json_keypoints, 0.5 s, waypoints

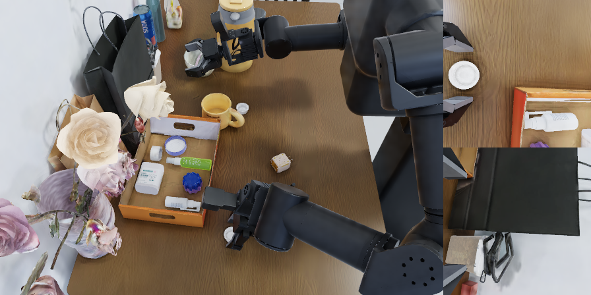R 471 -242 168, 96 12 -25, 13 -99 2, 107. L 288 258 22, 35 0 -94, 0 -100 0, 65. Camera 275 698 950, 5 -61 -79, -100 -7 -1
{"right": {"points": [356.2, -256.8, 198.3, 463.0, -179.4, 166.4, 479.8, -304.8, 169.5]}, "left": {"points": [245.5, 258.0, 134.8, 287.4, 215.8, 22.2, 287.7, 300.7, 22.6]}}

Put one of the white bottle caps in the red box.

{"left": {"points": [248.3, 256.6, 129.0, 290.0, 237.2, 16.3, 289.9, 277.3, 16.5]}}
